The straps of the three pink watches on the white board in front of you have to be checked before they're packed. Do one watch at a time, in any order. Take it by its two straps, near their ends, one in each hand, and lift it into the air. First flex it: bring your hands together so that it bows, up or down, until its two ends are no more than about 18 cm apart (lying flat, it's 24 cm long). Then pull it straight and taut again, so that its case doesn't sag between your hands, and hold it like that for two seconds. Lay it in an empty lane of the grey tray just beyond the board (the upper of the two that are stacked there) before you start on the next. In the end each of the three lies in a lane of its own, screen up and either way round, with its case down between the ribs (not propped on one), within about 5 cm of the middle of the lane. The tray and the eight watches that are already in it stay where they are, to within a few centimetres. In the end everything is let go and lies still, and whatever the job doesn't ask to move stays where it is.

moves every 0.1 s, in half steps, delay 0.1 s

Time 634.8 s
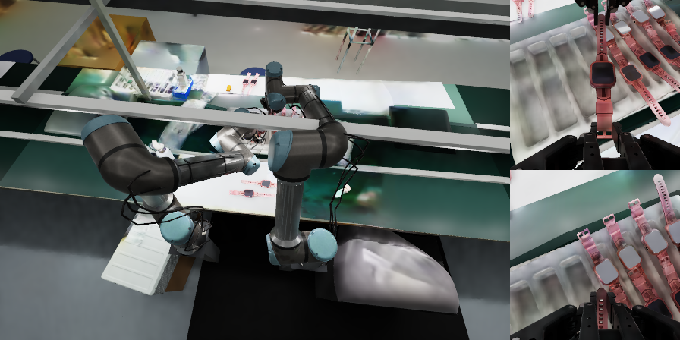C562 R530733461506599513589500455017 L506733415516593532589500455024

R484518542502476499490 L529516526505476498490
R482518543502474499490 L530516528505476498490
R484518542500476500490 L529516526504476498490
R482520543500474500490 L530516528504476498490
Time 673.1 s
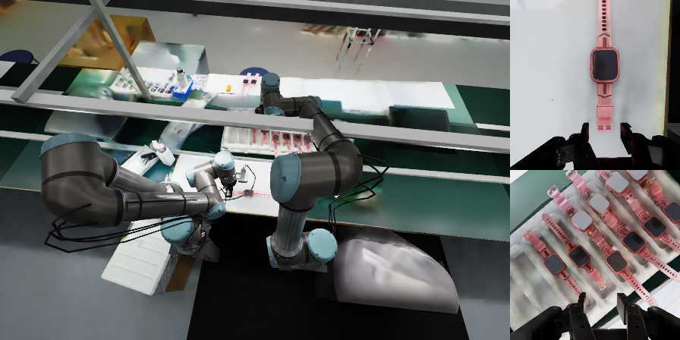C562 R521727427501600508572505430045 L476761355500600500494500400046

R523586308494566505500
R523590299495568504500
R525600278494574505500
R526608262494578505500
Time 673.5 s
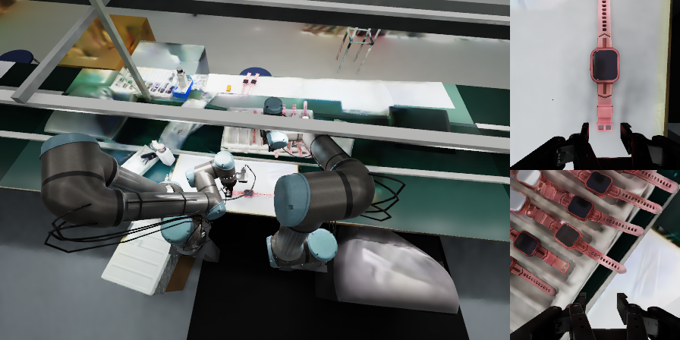C562 R524737403501600505548504413045 L476761355500600500494500400046

R521584313495560502500
R520584315495558502500
R519580324496554502500
R519580324496554502500
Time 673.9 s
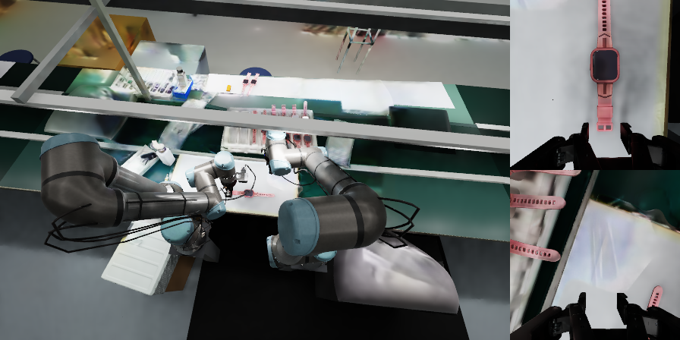C562 R526747381501600503525502403045 L476761355500600500494500400046

R517576334496550502500
R514566357496544502500
R511550394496532502500
R508532430498522501500
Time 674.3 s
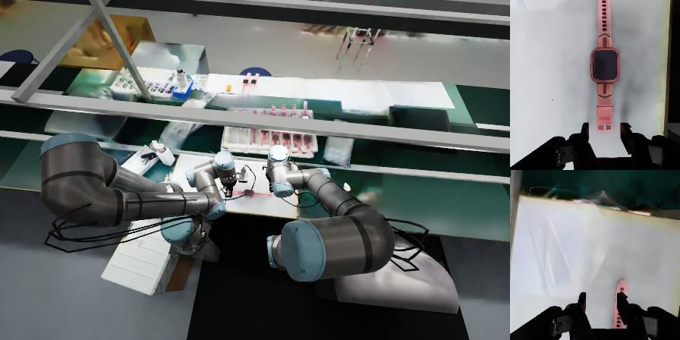C562 R528757359500600501502501400045 L476761355500600500494500400046

R505518458498512501500
R504510479500506500500
R501504488
R501502493
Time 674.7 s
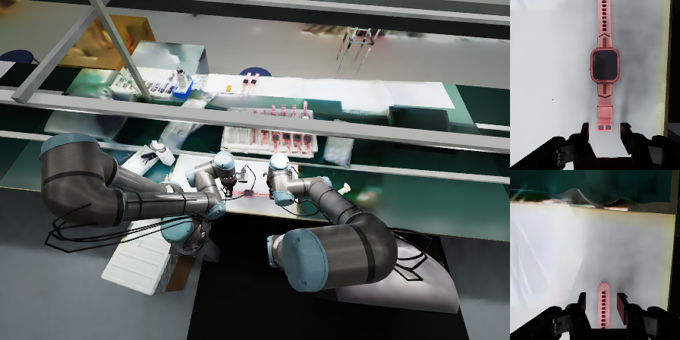C562 R529760352500600500495500400045 L476761355500600500494500400046

R500502496
hold
hold
hold
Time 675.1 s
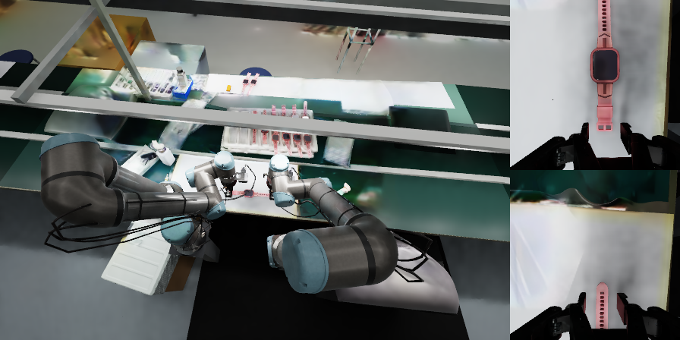C562 R529760352500600500494500400045 L476761355500600500494500400046

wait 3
R501502502 L500502500
R501504502 L500504500
R503506501 L500504500
R502506499 L499506498
R502508499 L499506498
R502508499 L499508498
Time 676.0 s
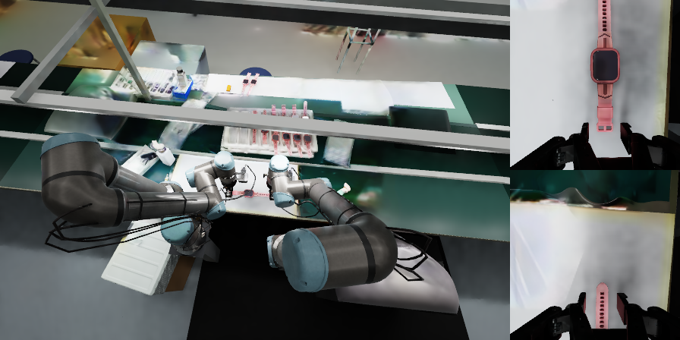C562 R529761352500600500495500400045 L476761355500600500494500400046

R502508499 L499508498
R502508499 L499508498
R502508499500502500484 L499508498500500500490
R502508499500502500484 L499508498500500500490
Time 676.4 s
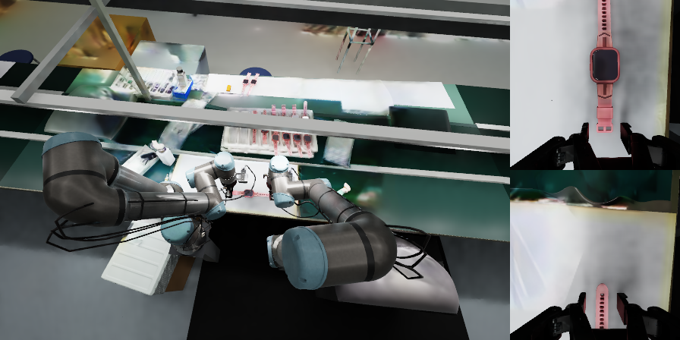C562 R529762352500600500495500400045 L476762355500600500494500400046

R502508499500502500484 L500508500500500500490
R502508499 L500508500
R502510499500502500494 L502508499
R504510498 L499508498
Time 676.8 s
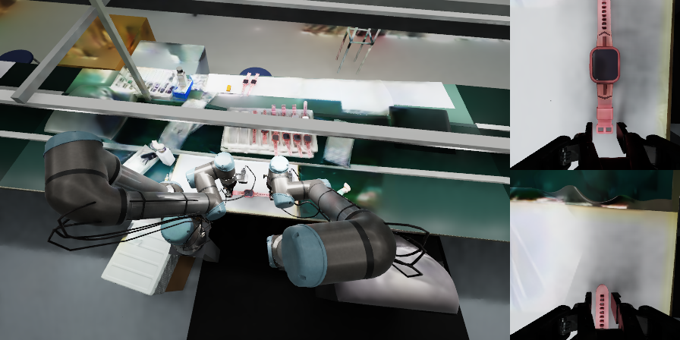C562 R529763352500600500494500400029 L476762355500600500494500400036

R503510497 L499510498
R503508497 L499510498
R503508497 L499510498
R502506499 L501508497
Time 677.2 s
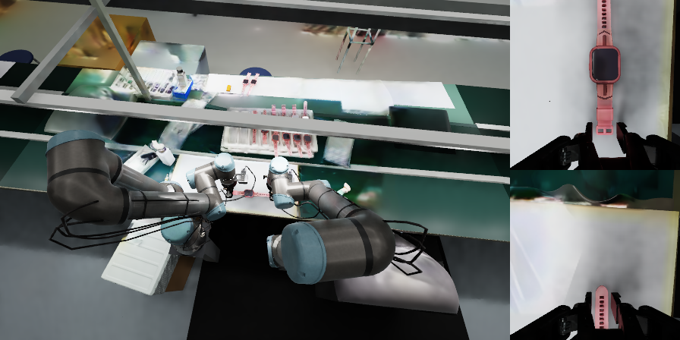C562 R529764351500600501494501400029 L476763355500600500494500400036

R502508499 L499508498
R502508499 L499508498
R502506499 L500508500
R502506499 L500506500
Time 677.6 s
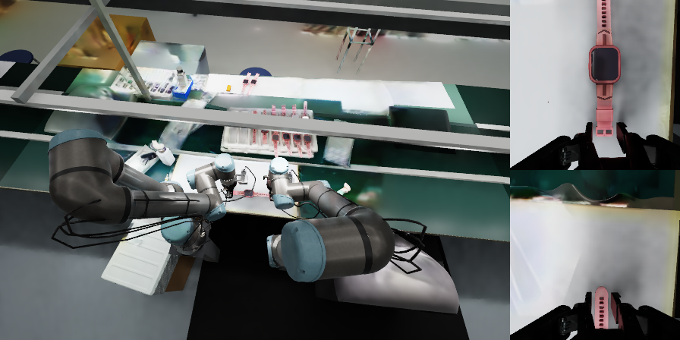C562 R529765351500600501494501400029 L476764354500600500494500400036

R502506499 L500506500
R502504499 L500504500
R502504499 L499504498
R502504499 L499504498
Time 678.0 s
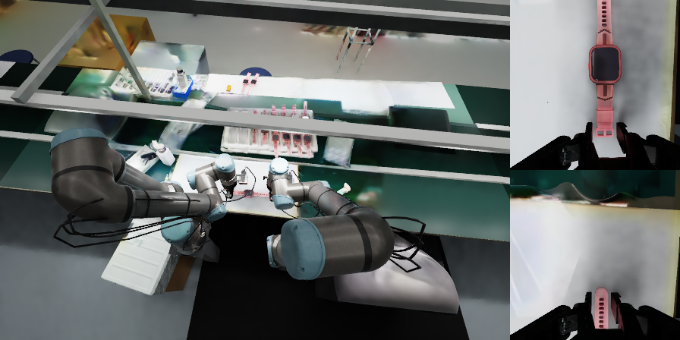C562 R529765351500600501494501400029 L476765354500600500494500400036

L499504498
hold
hold
hold
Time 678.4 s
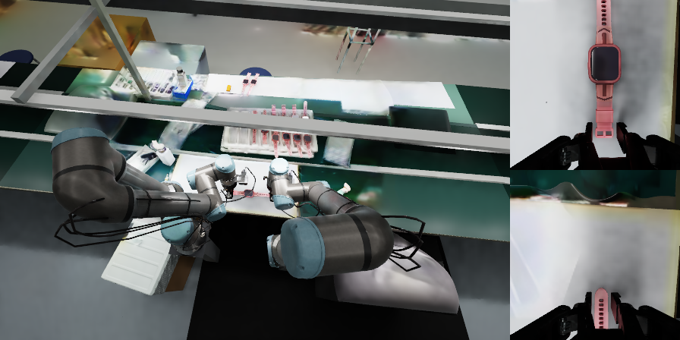C562 R530766351500600500493500400029 L476765354500600500494500400036

hold
hold
R498500501500500500470 L500500500500502500464
R498500501500500500470 L500500500500502500464
R498500501500500500470 L500500500500502500464
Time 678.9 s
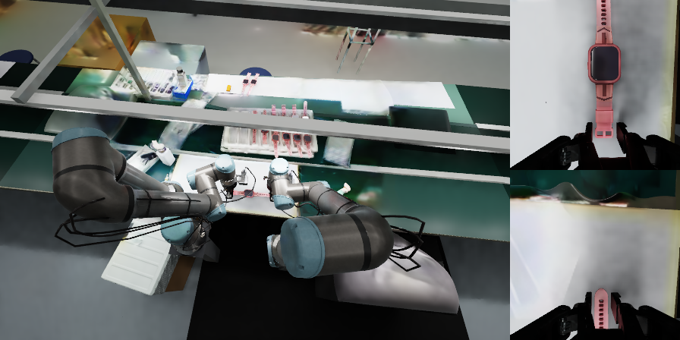C562 R530766351500600500493500400029 L476765354500600500494500400036

hold
R498500501500500500481 L501500502500500500476
R498498501500500500482 L500500500500500500476
R498498501500500500482 L500500500500500500476
R499486503 L503488501
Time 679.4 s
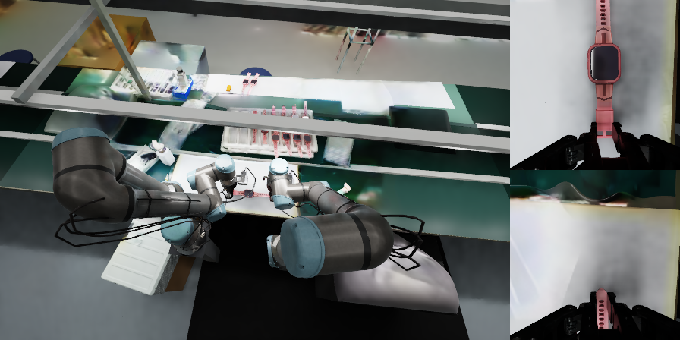C562 R530766351500600500493500400017 L476765354500600500493500400024

R497472503499498503490 L503476501499498498490
R489444534500488504490 L507446515498488496490
R481420564499478507490 L511422528499478494490
R470400595499470507490 L517402543500468491490
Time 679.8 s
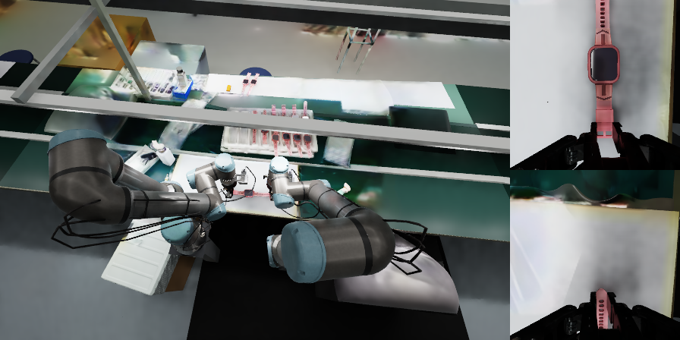C562 R529763352499600500495500400017 L477763355500600500495500400024

R462390614500462509490 L520388554500462491490
R455384624500458509490 L524382564500458491490
R448382629500456509490 L528380571500454491490
R459408600499466507490 L521408556501464493490
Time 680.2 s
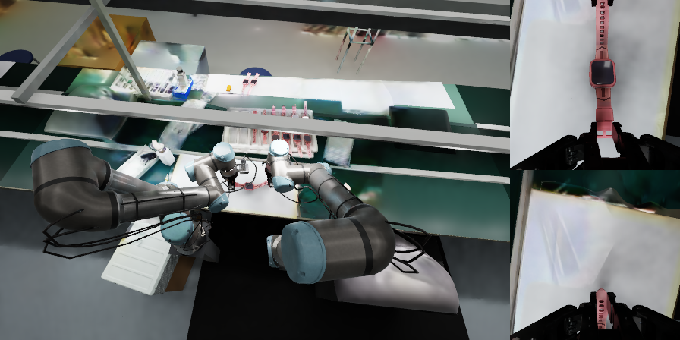C562 R525750365496600499509500400017 L479751360504600500509500400024

R461418588499468507490 L522416554502466495490
R462426581498470505490 L521424552502470495490
R472446559498478505490 L515444539502478495490
R479462540499484503490 L511462528501484497490
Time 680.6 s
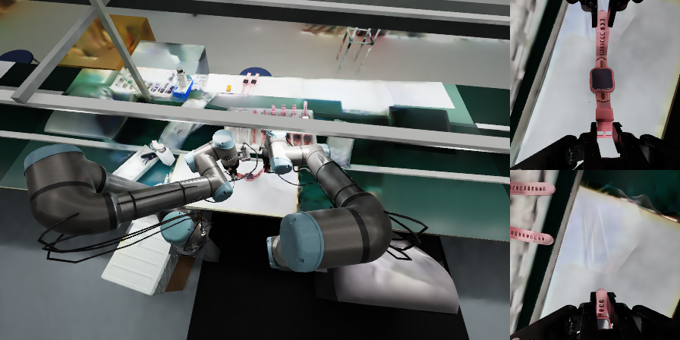C562 R520740377493600498523500403017 L482740367507600501523500403024

R488478523499492503490 L506478517501490497490
R494490511 L504488509
R498496505 L502494504
hold
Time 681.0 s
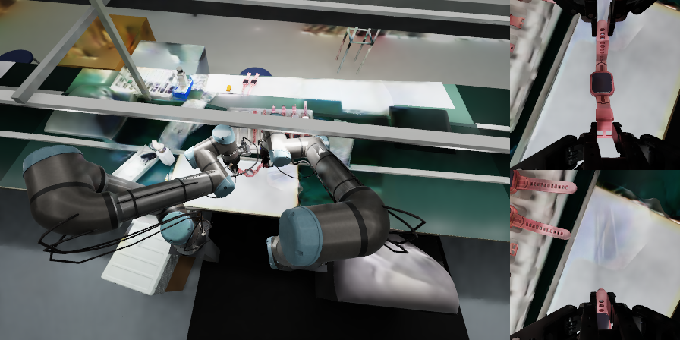C562 R518736380492600497528500404017 L483736370508600502528500404024

hold
R505488515501494497490 L494488505499496503490
R510476531500490496490 L487476510498492505490
R517458556503484492490 L478458519499484507490
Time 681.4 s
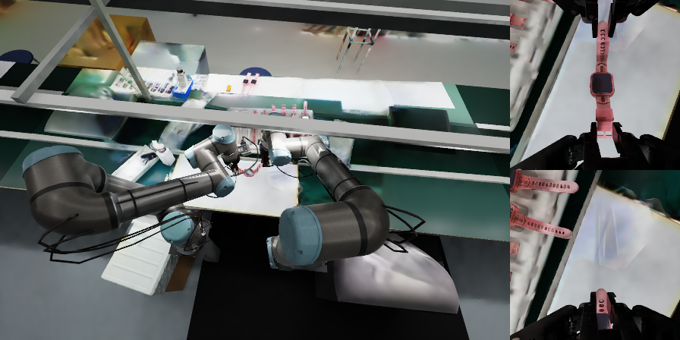C562 R518736381492600497529500404017 L483736370508600502529500404024

R522442578503478492490 L469442525497478508490
R525432594504474489490 L464432527496474511490
R525426605504470489490 L460424529496470511490
R522432598505474491490 L465432525495474509490
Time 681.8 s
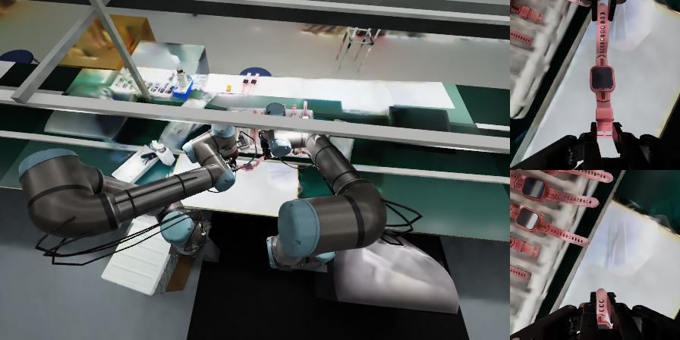C562 R520730389496600498537500407017 L480730373504600502537500407024

R518442584505476491490 L471442519497478508490
R513458562504482494490 L480458514498484505490
R509470544502488495490 L486470508497490503490
R505482526501492497490 L491482504499494503490
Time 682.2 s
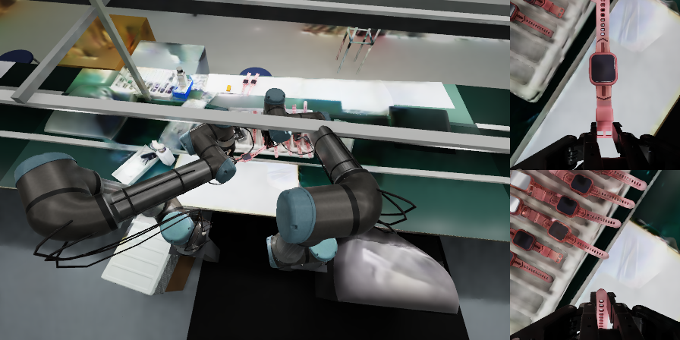C562 R522722400499600499546500411017 L476722376501600500547500411024

R505490515 L495490502
R503496507 L496496502
R503498503
R503500503
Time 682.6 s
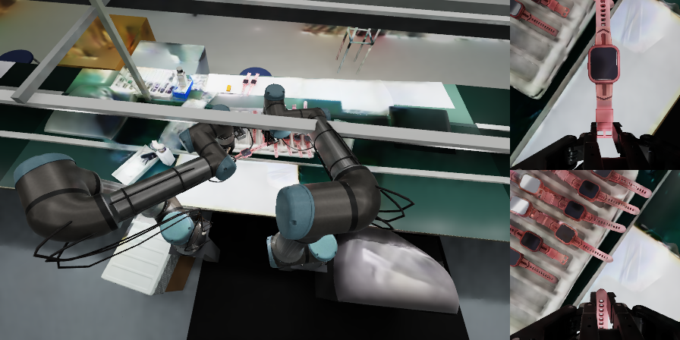C562 R522721402500600499549500413017 L475720376500600500548500413024

hold
hold
hold
hold
hold
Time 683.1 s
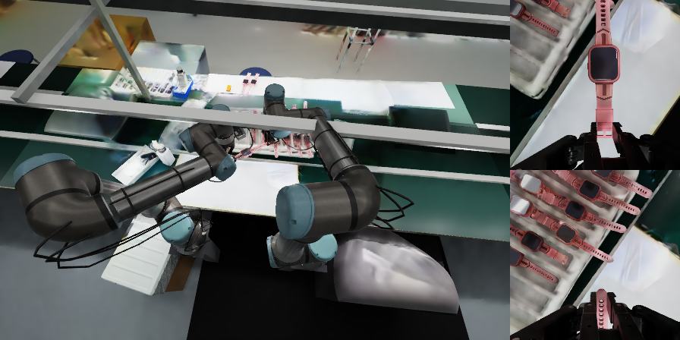C562 R522721402500600499549500413017 L475720376500600500549500413024

hold
hold
hold
hold
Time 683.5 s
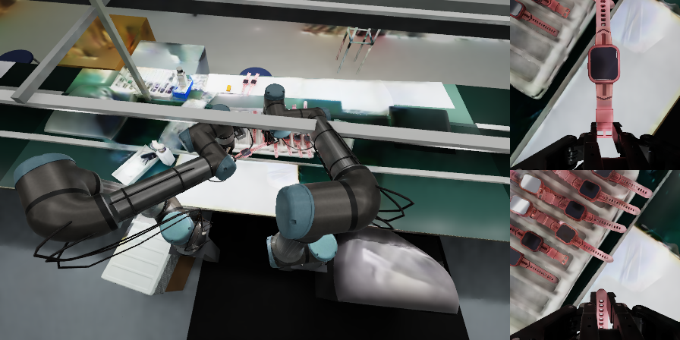C562 R522721402500600499549500413017 L475720376500600500549500413024

hold
hold
hold
hold
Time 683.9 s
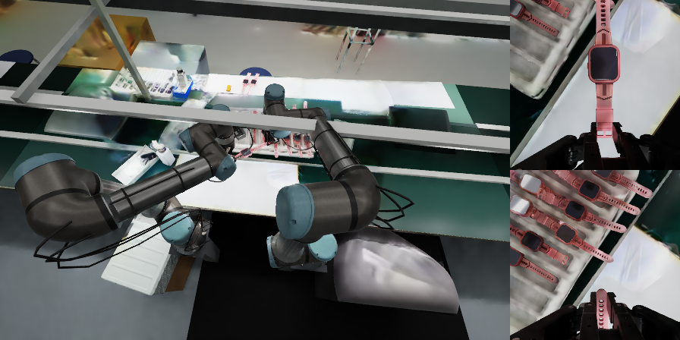C562 R522721402500600499549500413017 L475720376500600500549500413024

hold
hold
hold
hold
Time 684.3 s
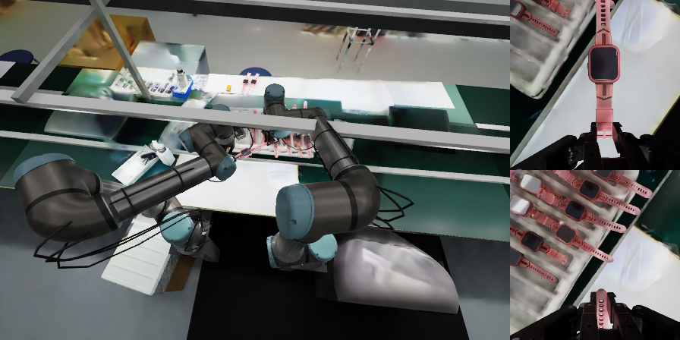C562 R522721402500600499549500413017 L475720376500600500549500413024

hold
hold
hold
hold
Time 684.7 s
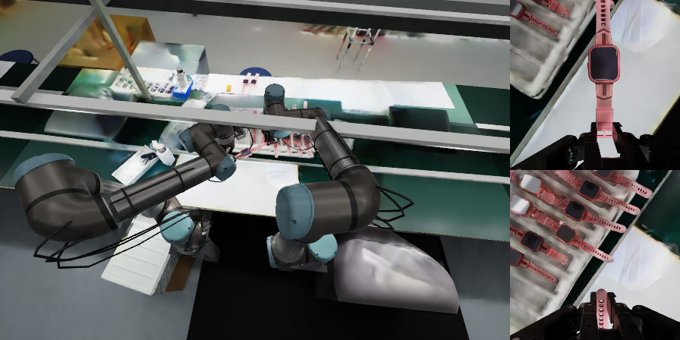C562 R522721402500600499549500413017 L475720376500600500549500413024

hold
hold
hold
hold
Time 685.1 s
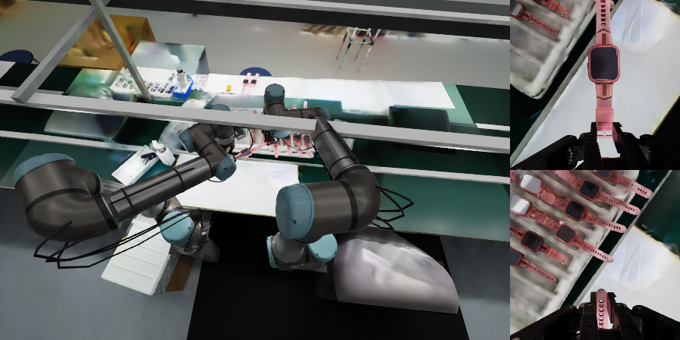C562 R522721402500600499549500413017 L475720376500600500549500413024

hold
R500502511501498497490 L500504504500496500490
R497504523501494497490 L502506510501492497490
R493506534501490497490 L503508516503490497490
R490506537503488497490 L504510518502488495490
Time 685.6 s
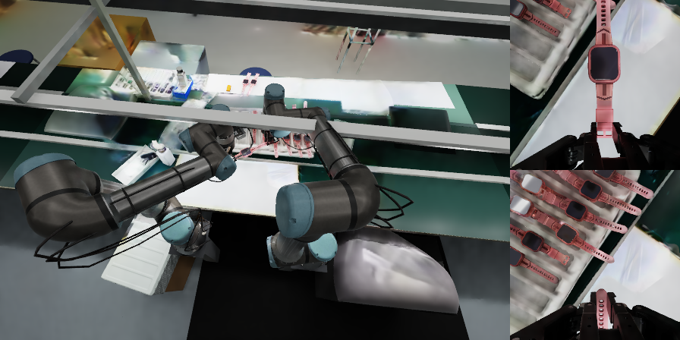C562 R522721403500600499550499413017 L476720377501600500550500413024

R489508543503486497490 L505512520504488494490
R487508543503486497490 L505512522504486494490
R485510544503484497490 L506512524504486494490
R485508544503486497490 L505512522504486494490
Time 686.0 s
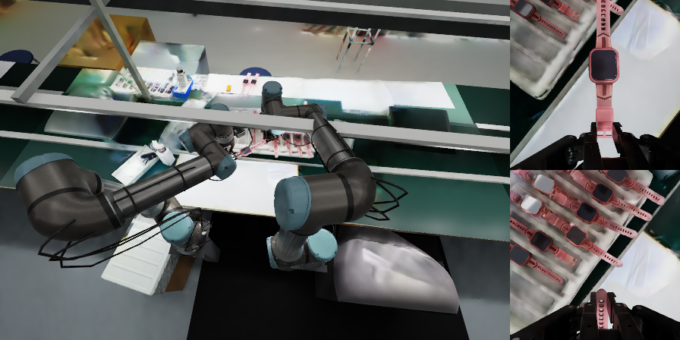C562 R521722408501600500554500416017 L476721379503600502555500416024

R485510544501484497490 L506512524504486494490
R485510544501484497490 L506512524504486494490
R486510546501484497490 L506512524504484494490
R487508543504484498490 L506512524504486494490
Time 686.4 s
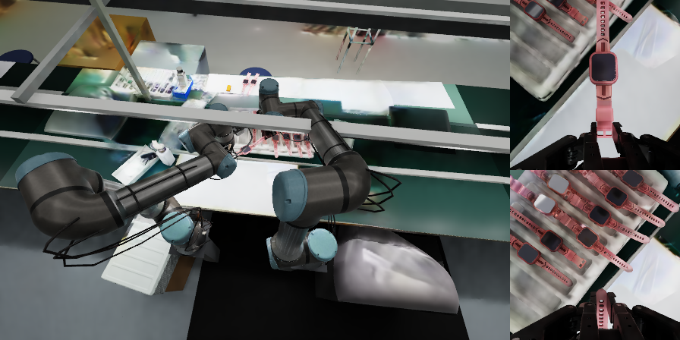C562 R519723413502600501559499420017 L477722382506600504560500420024

R485508544504484498490 L505512522505486496490
R485508544504484498490 L504512523505486496490
R486510546503484497490 L504514524506486495490
R487510543503486497490 L504512523506486495490
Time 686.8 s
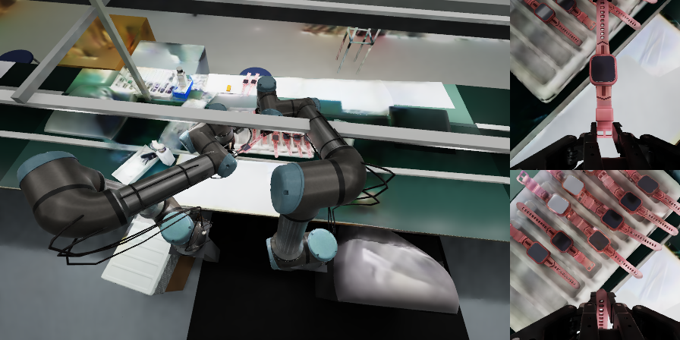C562 R518724418503600502564500423017 L478723385507600506564500423024

R487510543503486497490 L504512523506486495490
R485510544503486497490 L504512524505486496490
R486510546502484499490 L504514524505484496490
R487508543502484499490 L506512524505486496490
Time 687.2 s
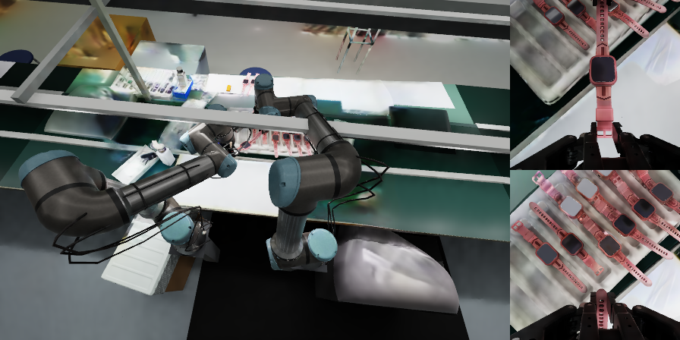C562 R516725424504600503569500428017 L478724388509599509569500428024

R485508544502484499490 L506514524505486496490
R485508544504484498490 L506514524506486495490
R483510545503484497490 L504514524506484495490
R485510544503486497490 L504512524506486495490
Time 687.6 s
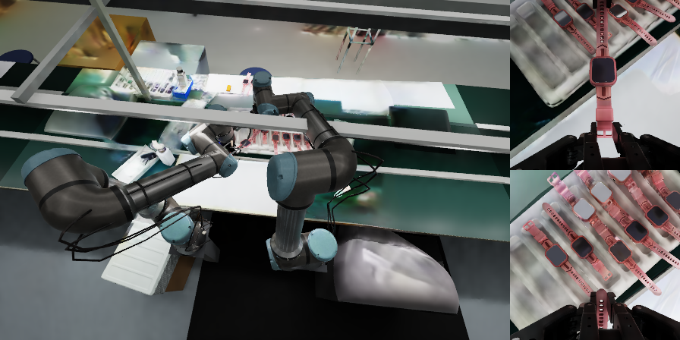C562 R514726429504600504574500432017 L479725391511599512574500433024

R485510544503484497490 L504512524506486495490
R485510544504484498490 L507512525506486495490
R485510544504484498490 L507514525506484495490
R484510542504484498490 L506514524505486496490
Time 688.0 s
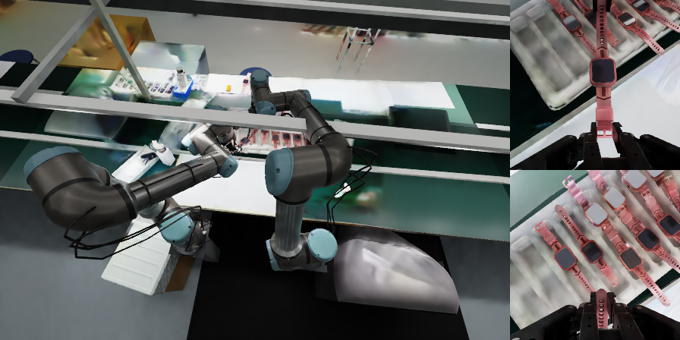C562 R512727435505600505578500437017 L480726394512598516578500437024

R485510544504484498490 L507514525505484496490
R483510545504484498490 L507514525505484496490
R483510545504484498490 L505514526507484497490
R484510542504486498490 L505514526507486497490
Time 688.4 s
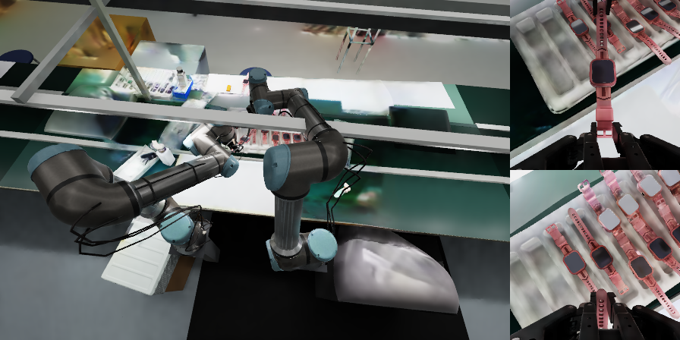C562 R511728440505600507582500443017 L481728397513597519582500443024

R484510542503484497490 L505514526507486497490
R484512542503484497490 L508514527507486497490
R483512545503484497490 L508514527507484497490
R482512543502484499490 L508514527507486497490
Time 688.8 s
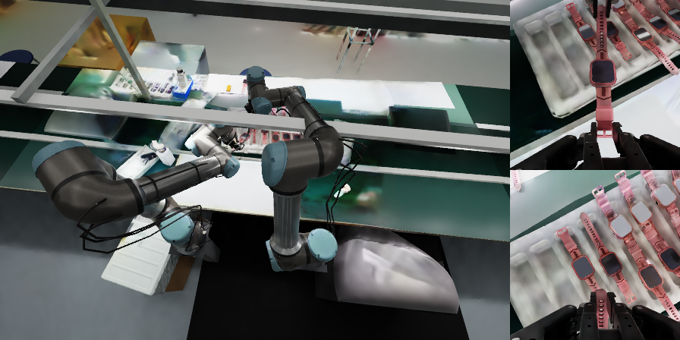C562 R509729445505600508585500448017 L482729401514596522586500448024

R482512543502484499490 L508514527507484497490
R482512543502484499490 L508514527507484497490
R482512543504484498490 L509514529507484497490
R483510541504484498490 L508514527507486497490
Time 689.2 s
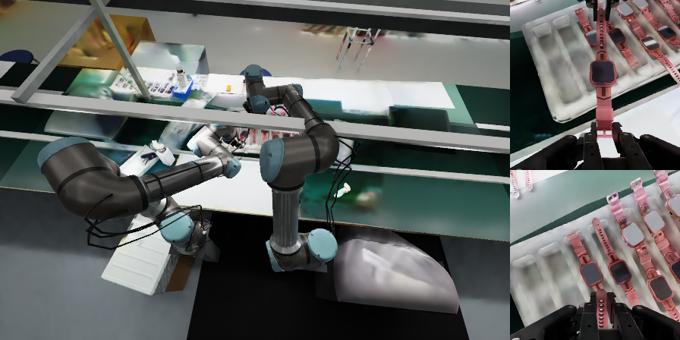C562 R507731450505599509589500454017 L483730404514596526589500454024

R481512541504484498490 L509514529507486497490
R481512541504484498490 L509514529507484497490
R480512544504484498490 L509516529507484497490
R481512541504484498490 L508516527507484497490
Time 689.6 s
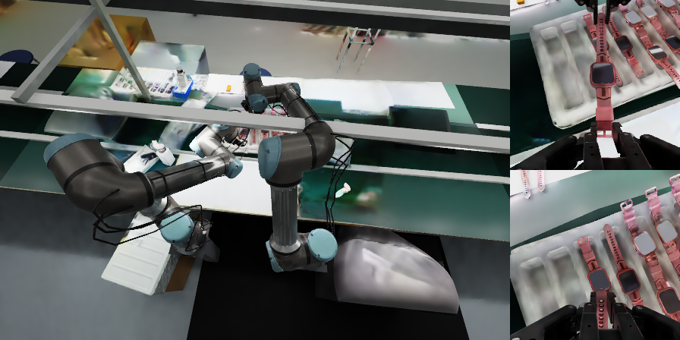C562 R505732455505599511592500460017 L484731408513594530592500460024

R481512541504484498490 L509516529508484499490
R481512541504484498490 L509516529508484499490
R480512544504484498490 L510516531508484499490
R481512541504484498490 L510514531508486499490
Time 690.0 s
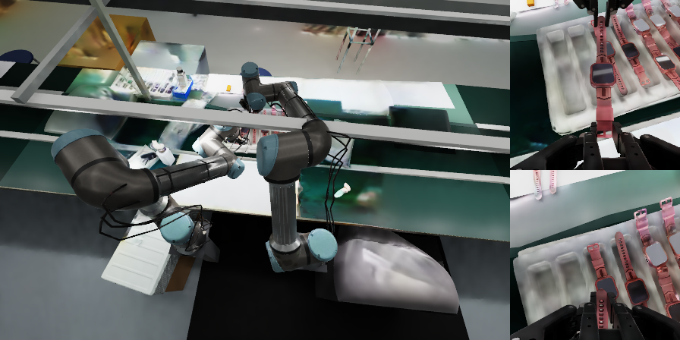C562 R502733460504599512594500466017 L485733411512593534594500467024

R481514541502484499490 L510514533506486499490
R481514541502484499490 L510514533504484500490
R480514542502482499490 L511516534504484500490
R481514540502484499490 L512514532502484499490
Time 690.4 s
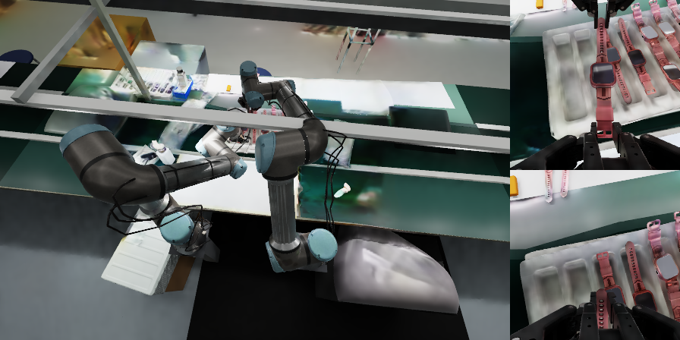C562 R500735465504599514596500473017 L486735415510592537596500473024

R481516540500482500490 L510516533502484499490
R481516540500482500490 L511516534502484499490
R479516540500482500490 L511516534500484500490
R480516538500484500490 L511516534500484500490
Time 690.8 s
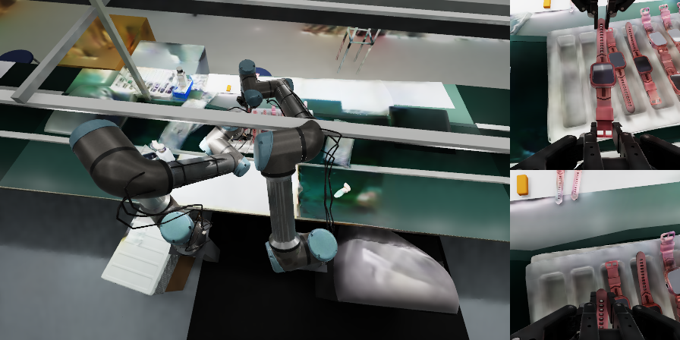C562 R498737470503599514598500480017 L487736419508592539598500480024

R480516538500484500490 L511516534500484500490
R480518538500484500490 L511518534501484502490
R478518539500484500490 L511518534501484502490
R479518536500484500490 L509518535501484502490
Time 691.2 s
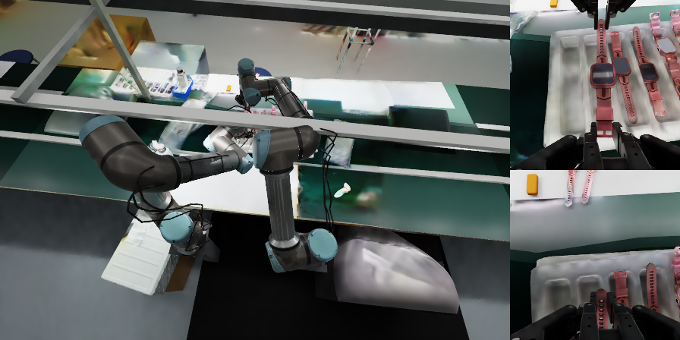C562 R496738475502599514599500485017 L488738423506592539599500486024

R484514527500488500490 L507516525500488500490
R486516522500488500490 L506518524500490500490
R487518519500490500490 L505518522500492500490
R488520517500490500490 L505520522500492500490
